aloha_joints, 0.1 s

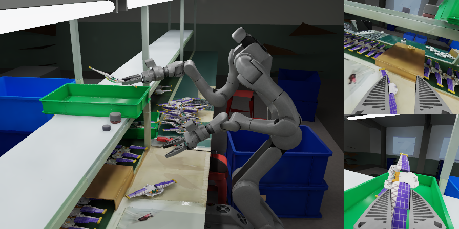R joints -40 -8 -3 -136 2 -64 18, 672 -105 508, 92 35 -19, 37 -93 7, 50. L joints 101 13 24 -138 -15 11 43, 372 182 219, 86 20 -46, 31 -93 18, 72. Camera 104 1778 1013, 14 -93 -34, -99 -15 0
[1.767, 0.221, 0.417, -2.417, -0.269, 0.189, 0.744, 0.60, -0.703, -0.133, -0.053, -2.373, 0.032, -1.125, 0.317, 0.41]

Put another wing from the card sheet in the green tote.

[1.703, 0.147, 0.407, -2.337, -0.280, 0.243, 0.768, 0.61, -0.623, -0.083, -0.076, -2.267, 0.000, -1.135, 0.251, 0.06]
